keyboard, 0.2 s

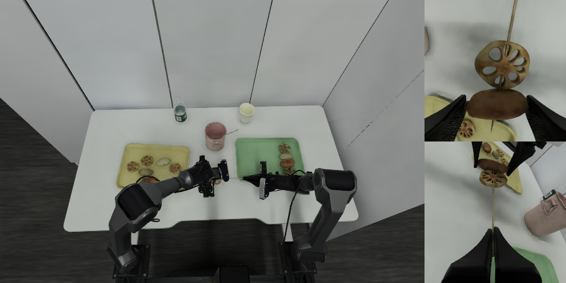R 157 967 390, -87 40 28, -1 -59 81, 1. L -17 967 390, -1 96 29, 12 29 -95, 71. Camera 1034, 1 86 50, 100 -2 0

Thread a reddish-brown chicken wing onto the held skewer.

R> w1 e1 x1 L> d6 r1 s1 i2 x2
